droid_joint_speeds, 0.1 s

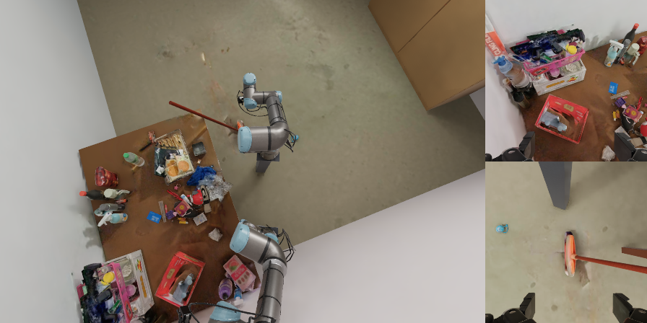R joints 4 -102 138 -126 -90 -15, 158 -620 865, 0 0 -100, 94 34 0, 87. L joints -24 -91 -29 -138 65 -116, 370 529 1496, 46 0 -89, 1 -100 0, 87. Camera 162 122 2456, 1 -19 -98, -100 -5 0

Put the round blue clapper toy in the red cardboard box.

[-0.63, 0.67, 0.23, -0.91, 0.00, 0.13, 0.00, 0.00, 0.00, 0.00, 0.00, 0.00, 0.00, 0.00]
